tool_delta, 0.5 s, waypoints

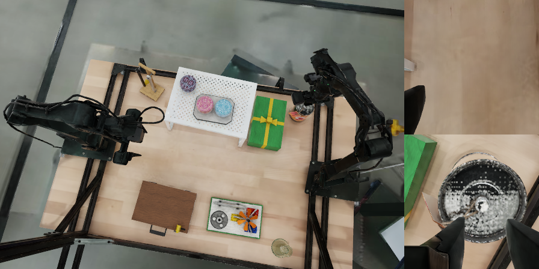R 424 1007 415, 0 100 1, 98 0 21, 26. L -213 928 230, 46 88 -9, -19 0 -98, 79. Camera 1147, 0 96 27, 100 0 0

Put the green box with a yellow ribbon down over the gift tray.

R489422500508511434516 L500500500500500500501
